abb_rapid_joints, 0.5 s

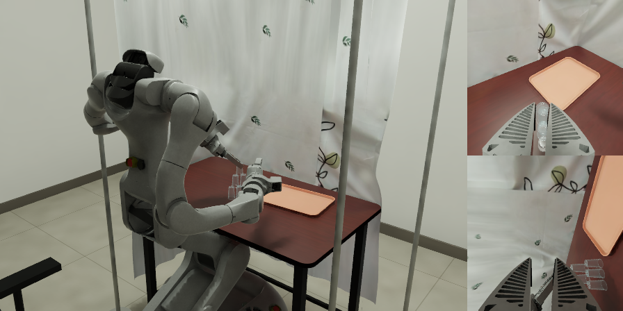R joints -119 -1 14 -119 94 -45 6, 465 -96 209, 84 54 -1, -1 -1 -100, 43. L joints 66 53 30 -130 -78 57 29, 532 64 157, 60 -41 -69, -57 -82 0, 24. Camera -930 -1144 890, 72 61 -34, 65 -76 0
T_ROB_R: MoveAbsJ [-118.7,-0.7,14.5,-118.9,94.1,-44.8,6.1], vmax, fine, tool0;
T_ROB_R: g_MoveTo 43.0;
T_ROB_L: MoveAbsJ [66.4,53.3,30.1,-130.1,-77.9,56.9,29.0], vmax, fine, tool0;
T_ROB_L: g_MoveTo 24.5;

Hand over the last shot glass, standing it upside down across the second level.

T_ROB_R: g_MoveTo 43.4;
T_ROB_L: MoveAbsJ [68.2,56.0,25.4,-133.5,-82.4,57.1,29.8], vmax, fine, tool0;
T_ROB_L: g_MoveTo 36.7;
